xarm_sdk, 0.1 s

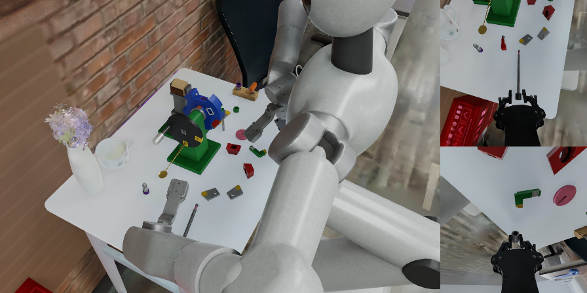R 160 -191 55, -7 -26 -96, 88 -47 6, 20. L 270 322 76, 20 -48 -85, -95 -30 -5, 29. Camera -76 710 983, 32 -60 -73, -88 -47 0
right.set_servo_cartesian([159.9, -191.1, 55.0, 176.2, 14.9, 60.7])
right.set_gripper_position(241)
left.set_servo_cartesian([269.8, 322.3, 76.0, -176.3, -31.4, -74.2])
left.set_gripper_position(353)

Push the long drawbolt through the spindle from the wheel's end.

right.set_servo_cartesian([160.0, -191.0, 55.0, 176.2, 14.9, 60.7])
right.set_gripper_position(0)
left.set_servo_cartesian([261.6, 340.4, 67.1, -176.2, -29.9, -76.2])
left.set_gripper_position(372)
